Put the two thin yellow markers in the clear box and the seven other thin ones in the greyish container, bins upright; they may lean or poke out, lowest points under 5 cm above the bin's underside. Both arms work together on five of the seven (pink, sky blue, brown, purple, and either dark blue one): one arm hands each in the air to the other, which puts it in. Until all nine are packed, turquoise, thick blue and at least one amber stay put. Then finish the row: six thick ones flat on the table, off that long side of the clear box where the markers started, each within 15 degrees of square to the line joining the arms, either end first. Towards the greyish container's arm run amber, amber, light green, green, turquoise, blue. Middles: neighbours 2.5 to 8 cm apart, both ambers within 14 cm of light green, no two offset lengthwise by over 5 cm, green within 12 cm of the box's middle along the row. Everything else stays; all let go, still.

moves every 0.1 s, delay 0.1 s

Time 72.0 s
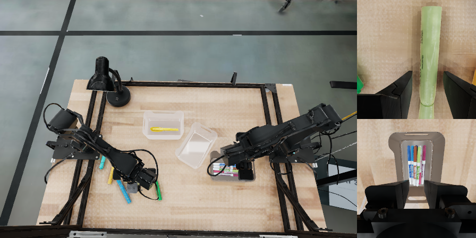C565 R566719304501600501495501400024 L457756296500600500400500501029

L498482500500499500500
L491480491499490500500
L482483484499481501500
L474486476499472501500
L470488472499467501500
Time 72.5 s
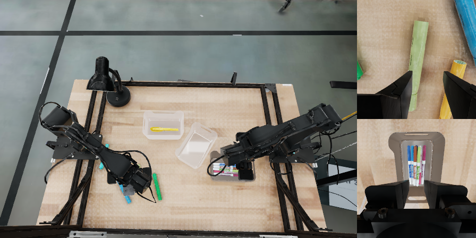C565 R566719304501600501495501400024 L450747289499600501404500473029

L474492475499471501500
L479495480499477501500
L489503489500488500500
L495510494500495500500
L500509499
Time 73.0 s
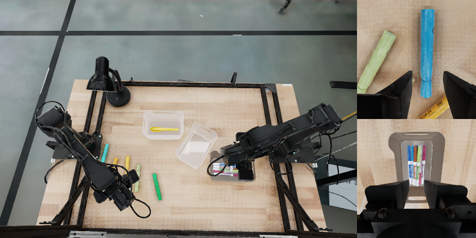C565 R566719304501600501495501400024 L443747281499600500414500448029

L499503500
hold
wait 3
L501508499
L500515498500499500500
L500519499
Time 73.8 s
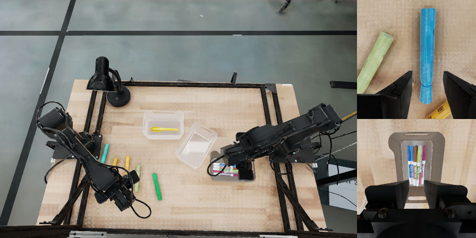C565 R566719304501600501495501400024 L443752281499600500415500447029

L500519499
L501515500
L500511500
L500505500500500500472
L500501500500500500472
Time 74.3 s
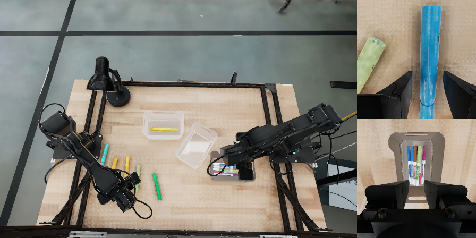C565 R566719304501600501495501400024 L443757281499600500415500447017

L500499499500500500483
L500499500500500500485
L501490501500500500485
L501481502500500500486
L516478505500506499490
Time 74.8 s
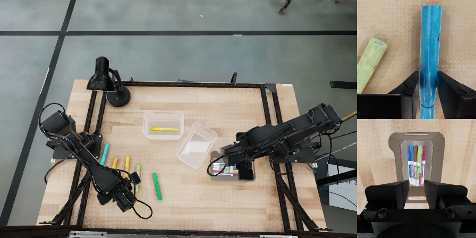C565 R566719304501600501495501400024 L443754281499600500415500447016

L531481510500512499490
L551488516501519499490
L561495520501522500490
L567497521501524500490
L567497521501524499490
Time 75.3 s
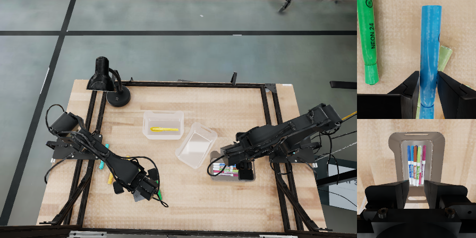C565 R566719304501600501495501400024 L471748290499600500402499479016

L558497517501521499490
L550497515501518500490
L531503510501511500490
L517509505500506500490
L506508501
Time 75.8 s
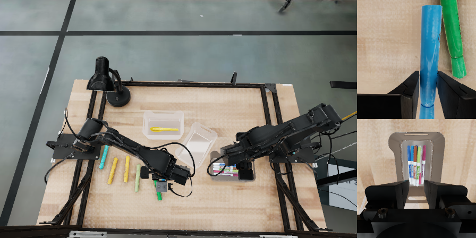C565 R566719304501600501495501400024 L488749296499600501400499500016

L502503500
hold
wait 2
L500507500
L500515500
L501517500
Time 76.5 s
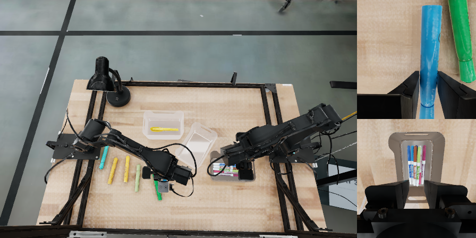C565 R566719304501600501495501400024 L489754296499600500400499501016

L501515499
L501509500500500500514
L500504500500500500514
L500498500500500500512
L500496500
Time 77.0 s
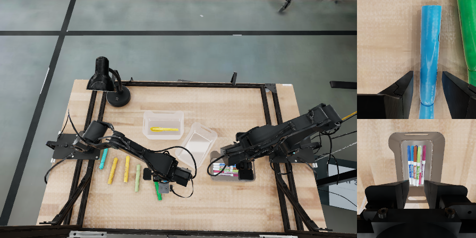C565 R566719304501600501495501400024 L489757296499600501400499501028

L499488500
L498481499
L490478489500491500500
L481478478500483500500
L478483475499480500500
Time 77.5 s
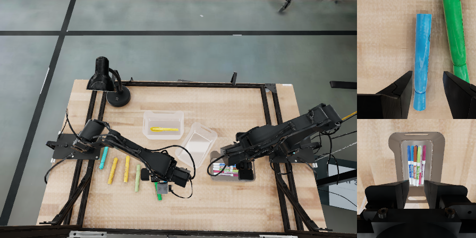C565 R566719304501600501495501400024 L484748290499600501401499487028

L480489478499482500500
L488501487500489500500
L494509493500495500500
L499508499
L500503500
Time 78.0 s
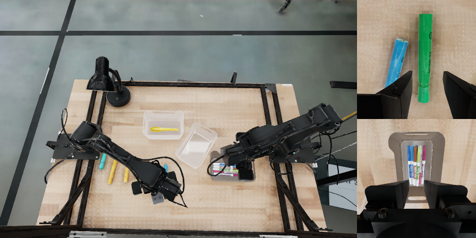C565 R566719304501600501495501400024 L479748285499600500404499473028

hold
hold
L501507502
L501515504
L501519502
L501519500
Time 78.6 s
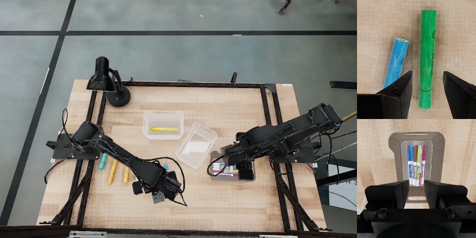C565 R566719304501600501495501400024 L480753286499600500404499472028

L500514500
L500510500
L501504500500500500472
L501501500500500500472
L501499500500500500484
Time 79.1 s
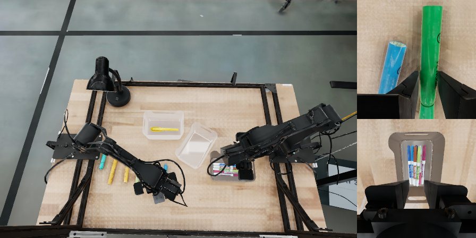C565 R566719304501600501495501400024 L480757286499600500404499473016

L500499500500500500485
L500491501500500500485
L499483501500501500485
L490478508500507499490
L480479516500514499490
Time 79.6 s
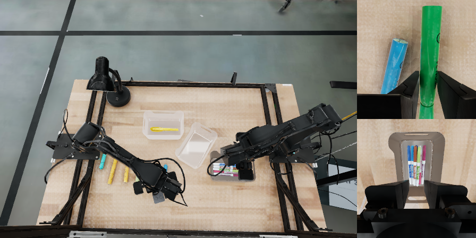C565 R566719304501600501495501400024 L478751287499600500403499475016

L474489521501519500490
L472496523501520500490
L480505516501513500490
L490509508500507500490
L497507502
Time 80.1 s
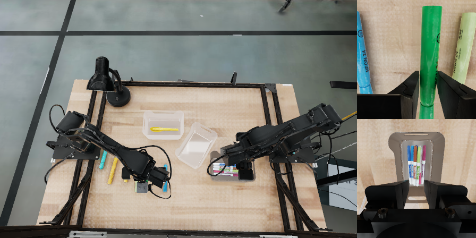C565 R566719304501600501495501400024 L468750296499600501400499500016

hold
hold
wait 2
L501506500
L502514500
L501517500
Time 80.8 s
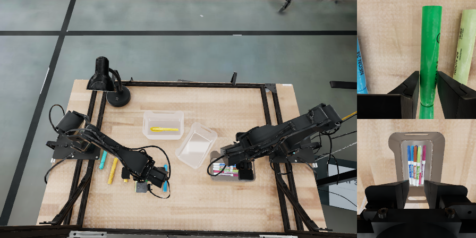C565 R566719304501600501495501400024 L468753296499600501400499502016

L500516500
L500509500500500500514
L500504500500500500514
L500499500500500500512
L499497500
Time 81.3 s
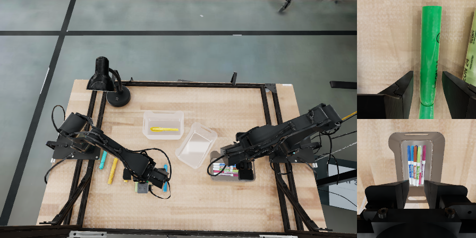C565 R566719304501600501495501400024 L468757296499600500400499502028

L499490501
L498484501
L485481506
L472482512
L459486519
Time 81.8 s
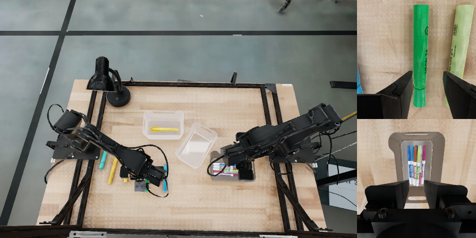C565 R566719304501600501495501400024 L462749298499600500400499502028

L451490522
L457495520
L466498515
L482504508
L492510503
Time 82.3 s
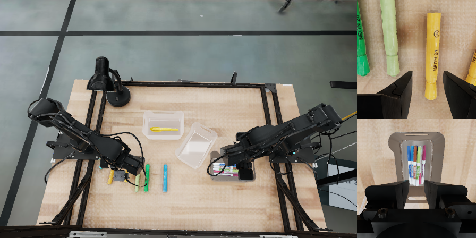C565 R566719304501600501495501400024 L444747307499600501400499502028

L499507501
L500503500
hold
hold
L500507500
L500514500500499500500
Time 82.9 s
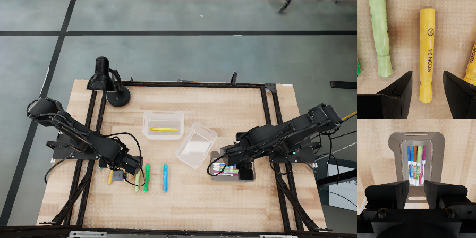C565 R566719304501600501495501400024 L444749307500600500400500502028

L501518500
L501519500
L501515499
L500511500
L500505500500500501472
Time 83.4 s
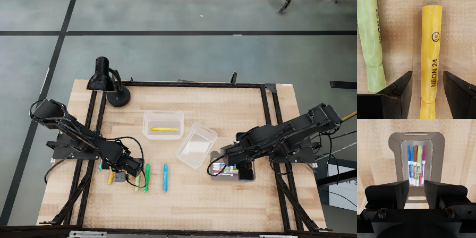C565 R566719304501600501495501400024 L444757307500600500400500501028

L500501500500499501472
L500499500500500500484
L500500501500500500486
L500490500500500500486
L499479499500500500486
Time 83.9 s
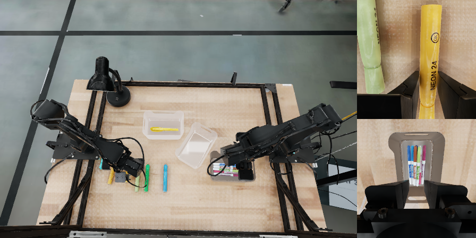C565 R566719304501600501495501400024 L445756307500600500400500500016

L503476483
L506479469
L507492472
L505505484
L502507494
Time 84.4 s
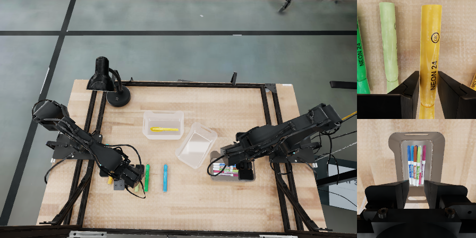C565 R566719304501600501495501400024 L447750297499600501400499501016

L501502498
hold
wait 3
L500507500
L500515499
L500518500
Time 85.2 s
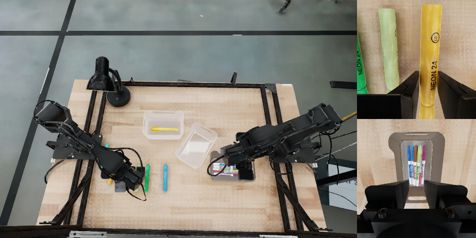C565 R566719304501600501495501400024 L447753296500600501400500501016

L500516500
L500509500500501500515
L500504500500501500514
L500499501500500500512
L500497501
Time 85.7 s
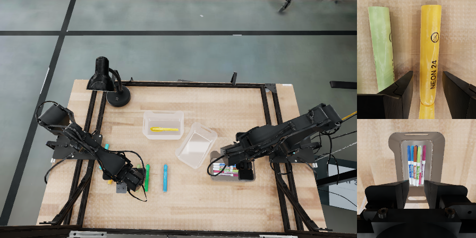C565 R566719304501600501495501400024 L447757296500600500400500501028

L498488501
L496480502
L479478508500505500500
L462481514500509500500
L456487517500510501500
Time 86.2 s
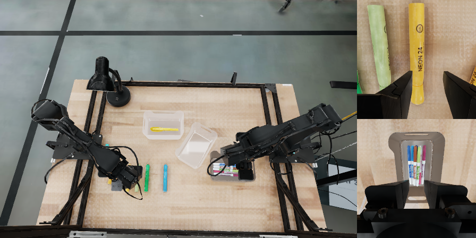C565 R566719304501600501495501400024 L439749299500600500400500507029

L460491516500509500500
L475501510500506500500
L488510504
L497509501
L499503500
